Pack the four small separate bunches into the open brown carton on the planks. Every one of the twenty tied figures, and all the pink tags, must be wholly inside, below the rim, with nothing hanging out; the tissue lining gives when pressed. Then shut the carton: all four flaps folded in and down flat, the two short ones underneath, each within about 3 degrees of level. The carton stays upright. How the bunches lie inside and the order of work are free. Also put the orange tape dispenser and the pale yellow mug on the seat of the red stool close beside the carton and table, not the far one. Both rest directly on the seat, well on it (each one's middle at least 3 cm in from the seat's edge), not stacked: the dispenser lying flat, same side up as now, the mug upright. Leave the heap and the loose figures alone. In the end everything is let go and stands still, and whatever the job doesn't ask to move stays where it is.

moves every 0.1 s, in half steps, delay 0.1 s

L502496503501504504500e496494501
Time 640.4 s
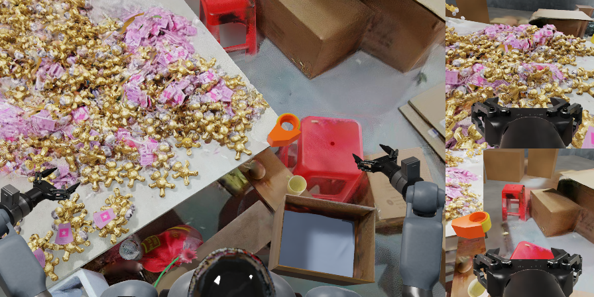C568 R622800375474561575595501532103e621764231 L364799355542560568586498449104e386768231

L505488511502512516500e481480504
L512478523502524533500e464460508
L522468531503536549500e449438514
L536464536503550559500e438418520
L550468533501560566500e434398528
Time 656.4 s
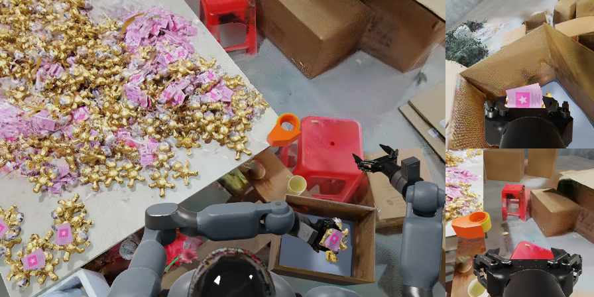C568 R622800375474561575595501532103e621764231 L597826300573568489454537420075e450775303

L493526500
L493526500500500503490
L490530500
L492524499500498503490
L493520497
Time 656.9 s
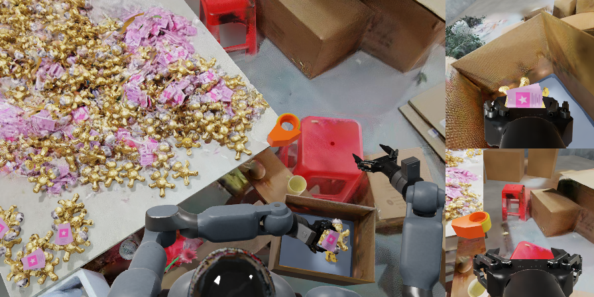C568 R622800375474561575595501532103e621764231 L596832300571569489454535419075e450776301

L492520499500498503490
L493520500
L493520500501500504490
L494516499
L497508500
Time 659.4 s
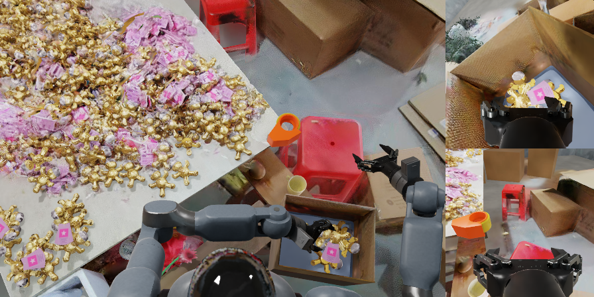C568 R622800375474561575595501532103e621764231 L593830301570571495447548430083e448773305

L485440496534524493500
L477442499534524493500
L473442500533524494500e465472520
L462440505534522493500e453470517
L455434510533522491500
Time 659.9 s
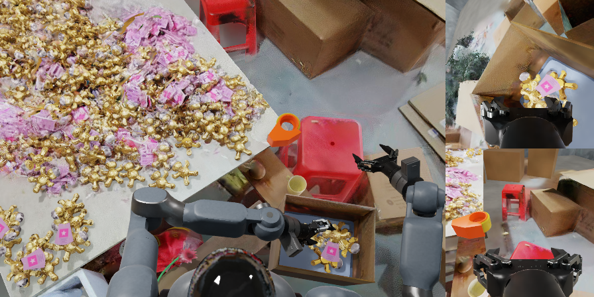C568 R622800375474561575595501532103e621764231 L588818302573568502439566456083e441764312

L438434517533520494500
L431434520533518494500
L433444516527516493500
L439454511521514495500e427470491
L457470506513510498500e449484487
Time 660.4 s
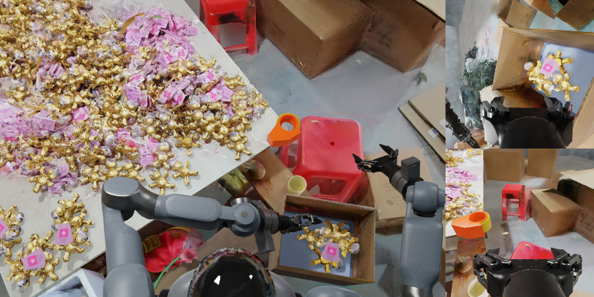C568 R622800375474561575595501532103e621764231 L571801308578562509439579489083e422751316

L475478503508504497500
L483486500506502498500
L484490502
L487492499503504500500
L488492501504504499500
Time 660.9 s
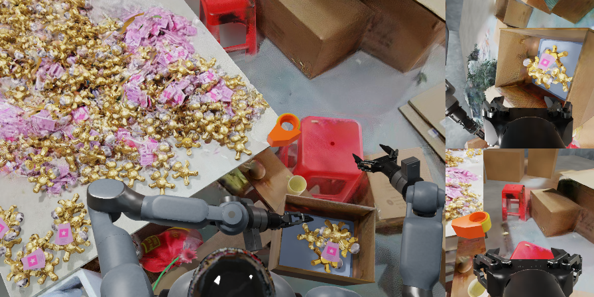C568 R622800375474561575595501532103e621764231 L565797310579560510440580495083e414749314

L490490503
L488492501503502500500
L492494499
L496496498
hold
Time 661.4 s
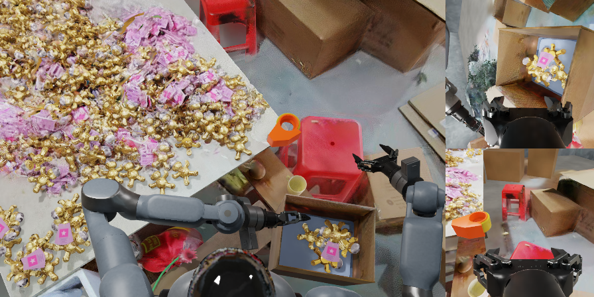C568 R622800375474561575595501532103e621764231 L562796311579560511440580498083e411747314

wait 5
L496502505502500499500e493498497
L483504524506498498500e483494493
L464510550511496502500e465486486
L444514572515494504500e450480479
L423514592520492503500e436472469
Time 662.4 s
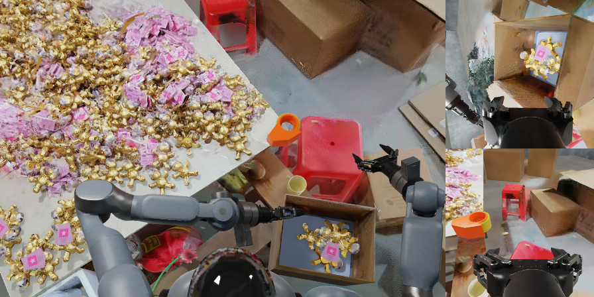C568 R622800375474561575595501532103e621764231 L559796315579559514440580501083e408745313

L400514608525490504500e424464459
L378516615527490507500e416456447
L355514616528490512500e412450435
L332512613530490515500e410446422
L313510602530490518500e411442406
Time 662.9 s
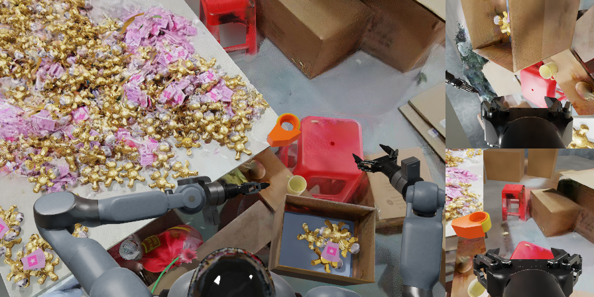C568 R622800375474561575595501532103e621764231 L527799345574558536434574516083e386734298

L295508585526490523500e418438392
L281504568523490525500e427436380
L269502548521492526500e437436368
L257504524518490532500e449438357
L255504498512488533500e466442352
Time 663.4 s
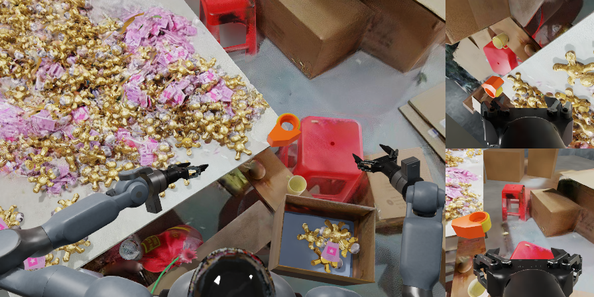C568 R622800375474561575595501532103e621764231 L472800363557562554419552527083e367718267

L260502470506488533500e480446349
L262500449501486532500e497450347
L270502426495484531500e510456350
L286500407493484527500e524466355
L304500387490482524500e537470363
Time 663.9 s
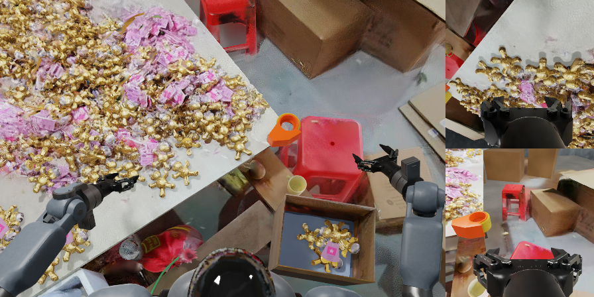C568 R622800375474561575595501532103e621764231 L417800353533572560406527519083e363706232

L323502376488480521500e544476373
L349504372486480518500e550482388
L372504373485480513500e552488401
L395504378485480510500e551492417
L416502393487482509500e547494432
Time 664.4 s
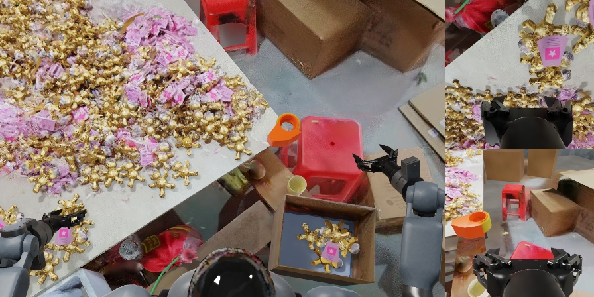C568 R622800375474561575595501532103e621764231 L371801319507584554400509500083e376699199

L442502412489486505500e540496446
L461504435492490503500e529498462
L476504460497494502500e518500477
L491502484e509500491
L499502496
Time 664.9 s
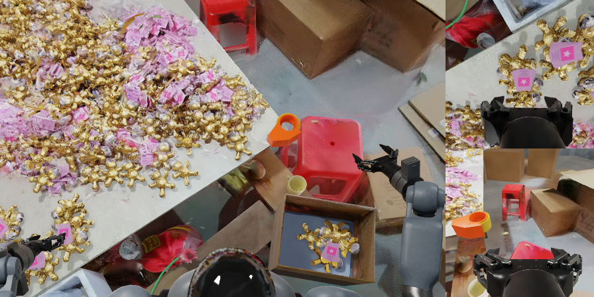C568 R622800375474561575595501532103e621764231 L359801302498588548401504490083e384699188

hold
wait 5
L499530508495502493500
L497556517492502489500
L497540512494500492500e464476553
L494534509e473466549
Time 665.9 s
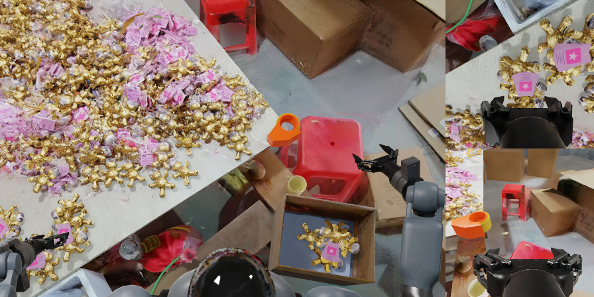C568 R622800375474561575595501532103e621764231 L359807304504589546401509491083e380699193

L494542509496502501500
L501544512
L499524508
L499520508e487488527
L498520511e486484532
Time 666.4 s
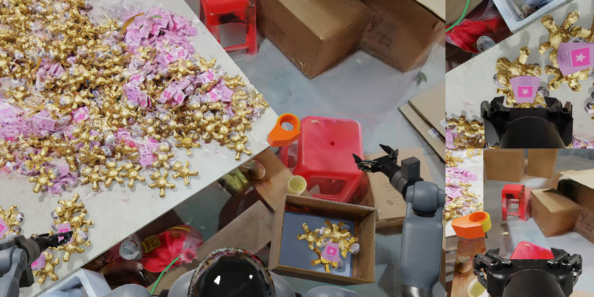C568 R622800375474561575595501532103e621764231 L359815306504590544401509491083e375697201

L500520507
L497514507502498499500
L499516506
L499516506
L501514509
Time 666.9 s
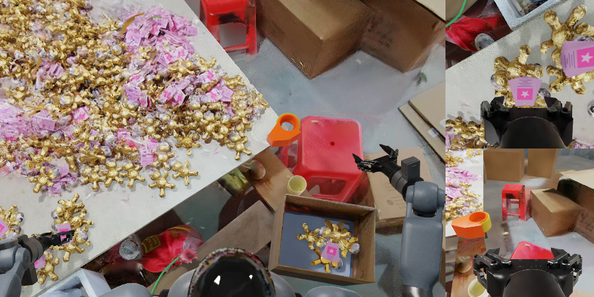C568 R622800375474561575595501532103e621764231 L359820308505589545401510490083e372695207

L501512509503500500500
L499506506501500502460
L500504500500500500460e497492510
L501500502500500500460e497492510
L500500503500500500460
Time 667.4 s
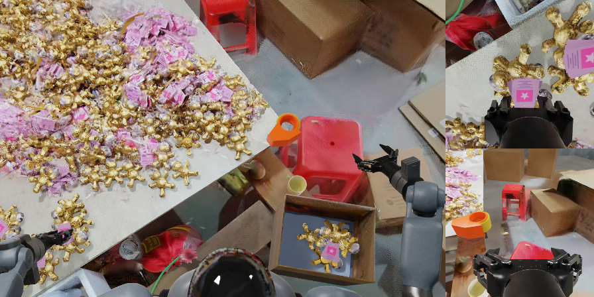C568 R622800375474561575595501532103e621764231 L359822309504589546401510490054e371696208

L500500503500500500460
L501498504500502500460
L501498502
hold
hold
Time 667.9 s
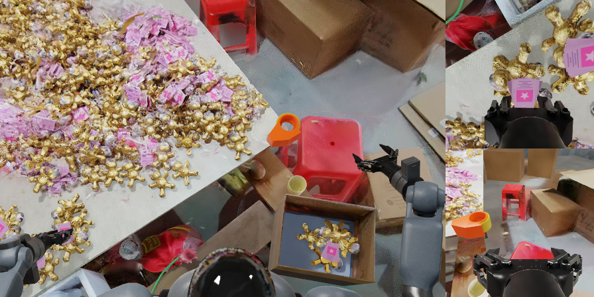C568 R622800375474561575595501532103e621764231 L359822309505589546401510491054e372695208

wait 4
L500462503512498496490
L500424503523498494490
L496398501528500495490
L501388504528502495490
L500384503524504495490
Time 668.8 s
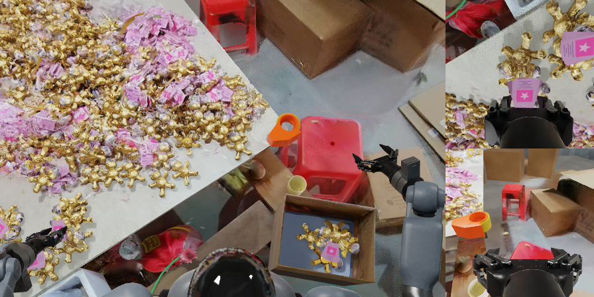C568 R622800375474561575595501532103e621764231 L359809309508582557401515493054e377692200

L502384503521508495490
L511386505519512496490
L516388501517514496490
L537394503515516497490
L548400502514516495490
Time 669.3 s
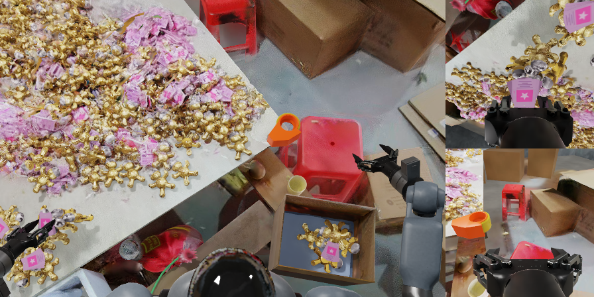C568 R622800375474561575595501532103e621764231 L362780310518570569402521505054e388687187

L563414502513518493490
L561426503511518495490
L538460502506510498490
L511486502
hold
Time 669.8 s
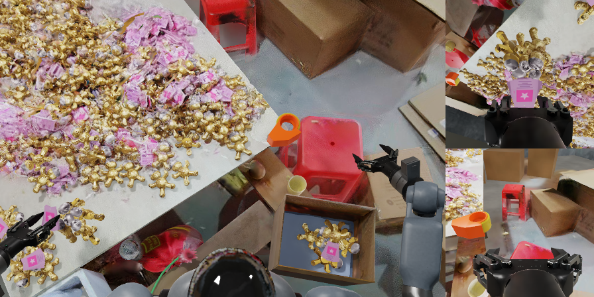C568 R622800375474561575595501532103e621764231 L374760310530562572405523520054e394684182

hold
hold
hold
hold
hold
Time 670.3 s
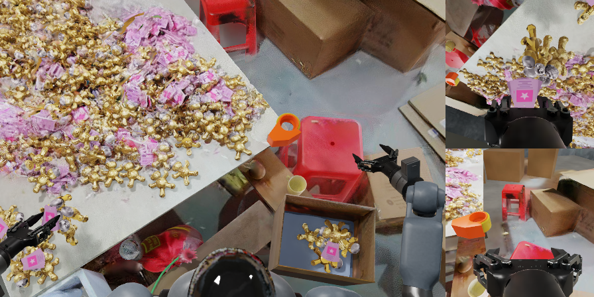C568 R622800375474561575595501532103e621764231 L374760310530562572405523520054e394684182

hold
hold
hold
hold
hold
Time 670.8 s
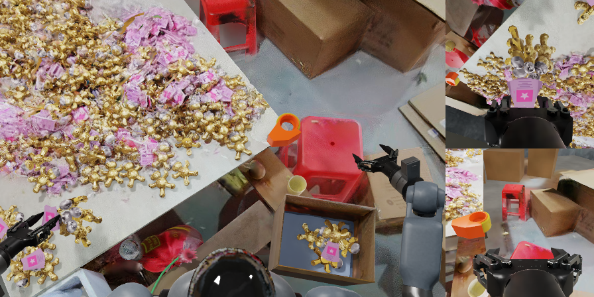C568 R622800375474561575595501532103e621764231 L374760310530562572405523520054e394684182

hold
hold
hold
hold
hold
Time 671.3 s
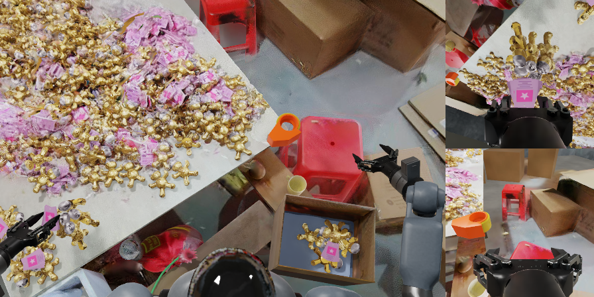C568 R622800375474561575595501532103e621764231 L374760310530562572405523520054e394684182

hold
hold
hold
hold
hold
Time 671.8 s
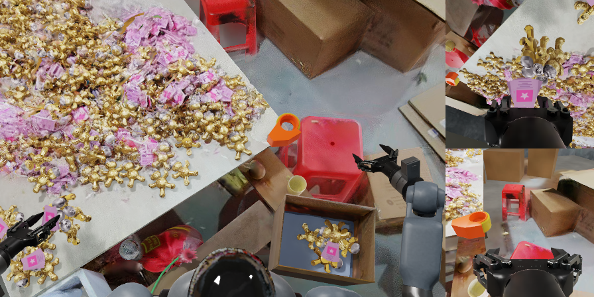C568 R622800375474561575595501532103e621764231 L374760310530562572405523520054e394684182

hold
hold
hold
hold
hold
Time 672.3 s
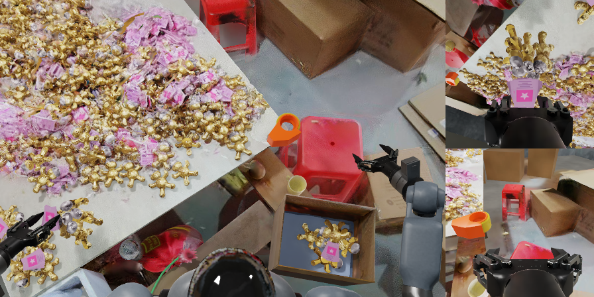C568 R622800375474561575595501532103e621764231 L374760310530562572405523520054e394684182

hold
hold
L530500511503506498490
L558500520505510497490
L574502524505512494490
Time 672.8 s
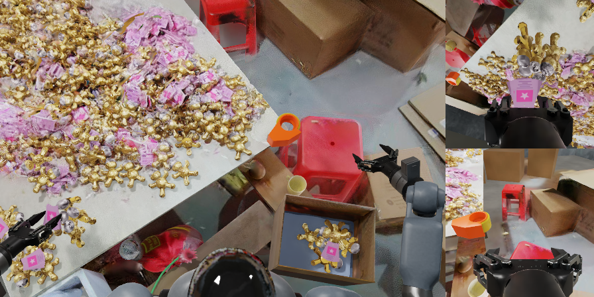C568 R622800375474561575595501532103e621764231 L377760311532561573405523522054e394685182

L576502524505514494490
L575504522507514495490
L575502522507514495490
L577502521504514495490
L575500522504516495490
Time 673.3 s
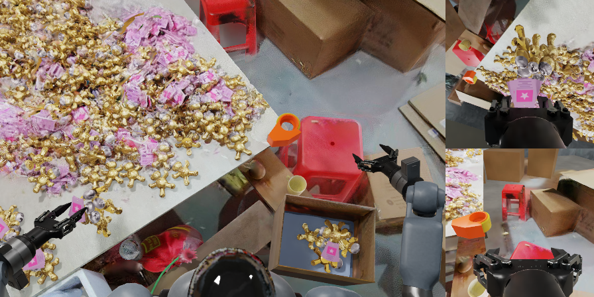C568 R622800375474561575595501532103e621764231 L395760316542556571409526533054e391687183

L574500521505516497490
L574500521505514497490
L577500518502514496490
L577498518502516496490
L576498517503516498490
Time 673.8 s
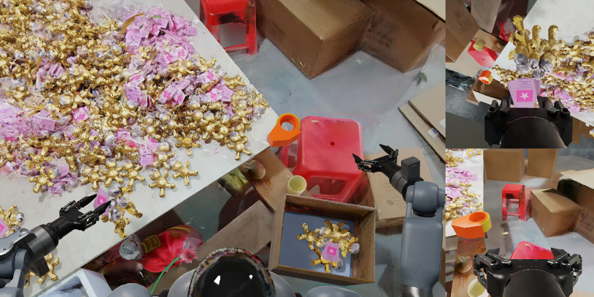C568 R622800375474561575595501532103e621764231 L413760321552552567415527545054e386690188

L576498517503516498490
L575496515500516497490
L575496515500516497490
L577496514502518499490
L575498512502518499490
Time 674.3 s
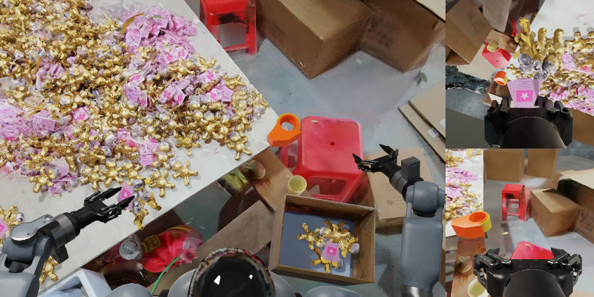C568 R622800375474561575595501532103e621764231 L431759326562551560422528556054e380693195

L574498511499518498490
L576498510499518498490
L575496508499518498490
L575498505499518498490
L577498504499520498490
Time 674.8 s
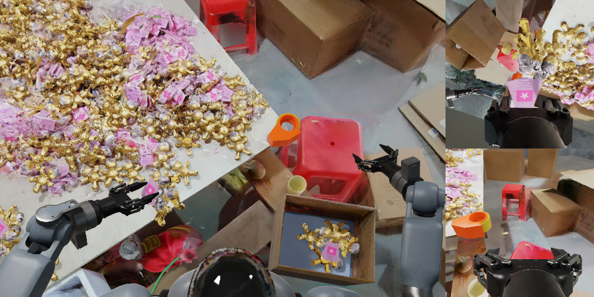C568 R622800375474561575595501532103e621764231 L449759328571550550432530567054e371697208

L576498502499520498490
L574498501499518498490
L576498497497518500490
L575496495497518500490
L574496494499518498490
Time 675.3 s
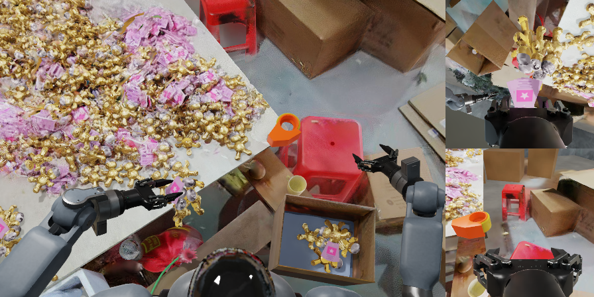C568 R622800375474561575595501532103e621764231 L467759328578551537443532576054e365703225

L575498491499518498490
L575498491497518500490
L572496488497518500490
L573494485499518498490
L570496484499516498490
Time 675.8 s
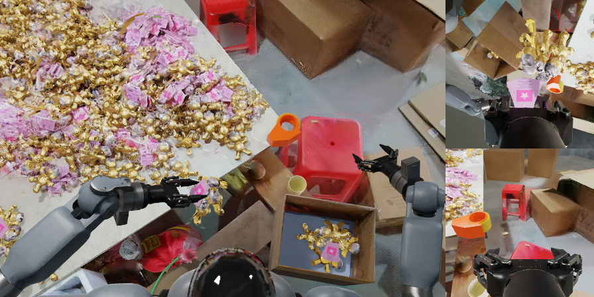C568 R622800375474561575595501532103e621764231 L486758326583551523456534583054e362709244

L570496482499516498490
L572496480499516498490
L571496479499516498490
L569496475500516500490
L569496475500514500490
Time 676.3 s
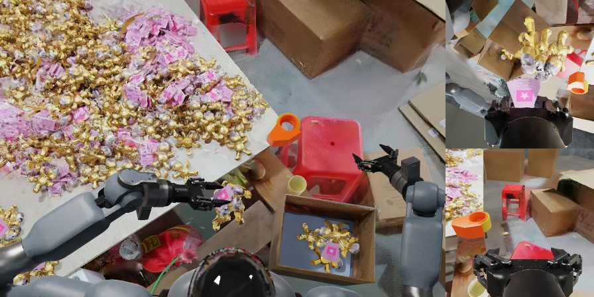C568 R622800375474561575595501532103e621764231 L503757321586550511468535588054e365714263

L567494474499514498490
L567494469500514500490
L568494471500514500490
L568494468500514500490e535488576
L565496471500512500490e538480576
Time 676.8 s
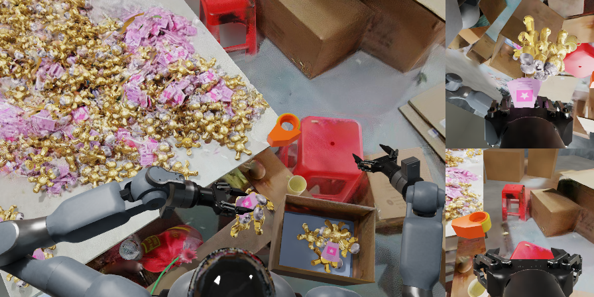C568 R622800375474561575595501532103e621764231 L520756314587550501479536591054e371718282

L565494473503510500490
L566494472503510500490
L567494474503510500490
L570494477503510500490e559472576
L569494480503508500490e563462571
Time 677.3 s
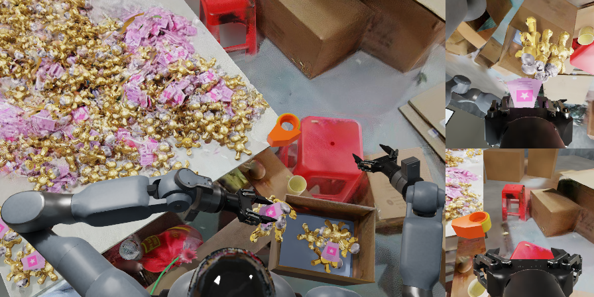C568 R622800375474561575595501532103e621764231 L537754307586551494487534593054e383716301

L567500484502506503490
L569500483501506502490
L570500484503506500490
L571506489504504502490e578470555
L572512490502504503490e583466551
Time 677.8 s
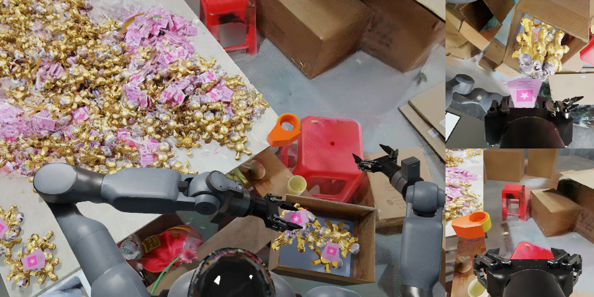C568 R622800375474561575595501532103e621764231 L554754302585552490492532594054e401711317

L567518494503504505490
L563530499
L560540501501498504490
L554548503e570506526
L540554501501498504490e557510518
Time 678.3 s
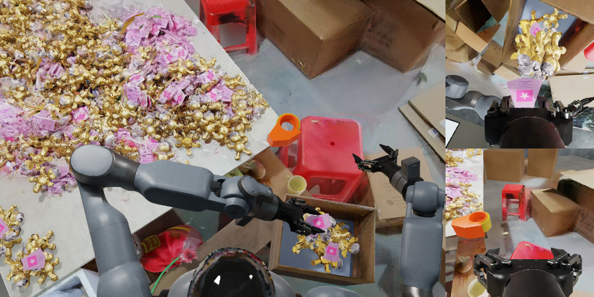C568 R622800375474561575595501532103e621764231 L570760300583555489492530595054e420709327

L527570503501498509490
L522572499500498507490
L516572501500496507490
L506576501499496508490
L504574499500498507490
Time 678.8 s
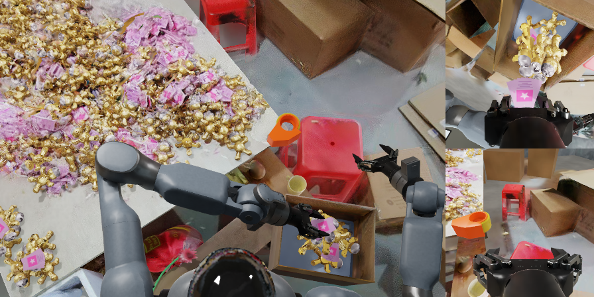C568 R622800375474561575595501532103e621764231 L576775300580560492488529595054e430713330

L503574500500496507490
L502574499499496508490e520550498
L502574499500496510490e518554497
L502574499500496510490
L502576496500498507490
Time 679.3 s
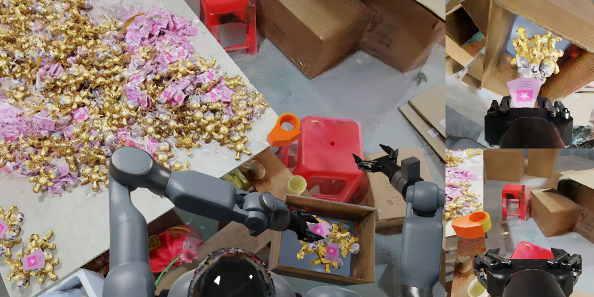C568 R622800375474561575595501532103e621764231 L576795301575566494483528595054e436724330

L500576500500498507490
L502576499499496508490
L504574499501496509490e520560486
L503576498501496509490e517566483
L511574495499496508490
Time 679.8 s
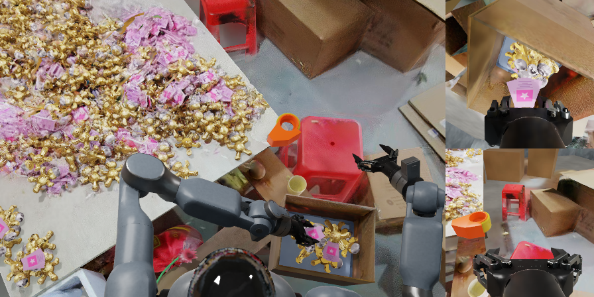C568 R622800375474561575595501532103e621764231 L576814301570571497478525594054e441734328

L515572497500496507490
L512570496501498509490
L508546497500498507490e516544484
L509536499e510544480
L512534499500496503490
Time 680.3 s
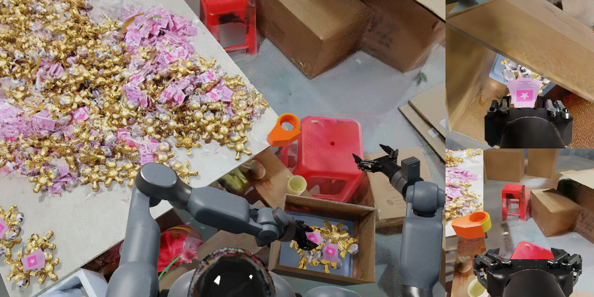C568 R622800375474561575595501532103e621764231 L579828300565576498475524594054e447744325

L510536497
L510528493501500504490
L505526497
L505520497e507526485
L504520495500498503490e503530483
